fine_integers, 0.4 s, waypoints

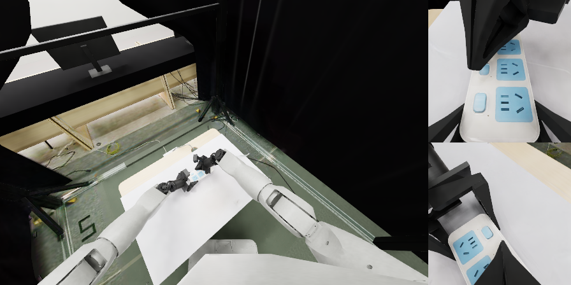R 549 176 54, -7 76 -65, 100 4 -7, 0. L 506 198 18, 53 -68 -51, -79 -61 0, 71. Base. Camera 161 61 903, 57 0 -82, 0 -100 -1
54916,17635,5412,-16848,-16885,-6969,0,50556,19760,1763,21556,-10614,12365,7057,0,0,0

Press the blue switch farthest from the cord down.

54508,18213,5781,-16840,-16855,-6970,0,50338,19660,1581,21671,-10598,12271,2934,-13,11,-3
